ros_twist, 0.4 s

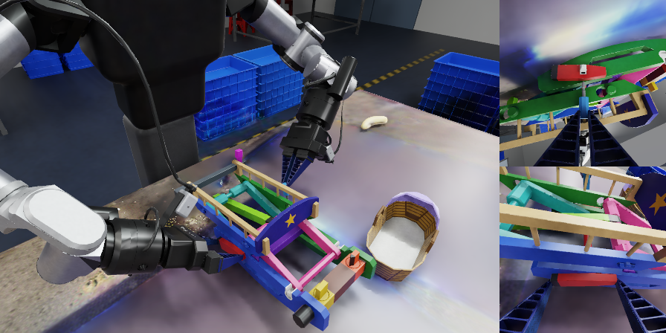R 388 -105 42, 15 87 -48, 94 3 34, 86. L 368 84 103, 26 -70 -66, 94 3 34, 12. Camera 720 -321 550, -61 51 -60, 64 77 0

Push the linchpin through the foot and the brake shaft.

right_twist: {linear: {x: 0.000, y: 0.000, z: 0.000}, angular: {x: 0.00, y: 0.00, z: 0.00}}
right_gripper: {position: 0.045}
left_twist: {linear: {x: 0.005, y: 0.000, z: -0.013}, angular: {x: 0.01, y: 0.00, z: 0.00}}
left_gripper: {position: 0.000}
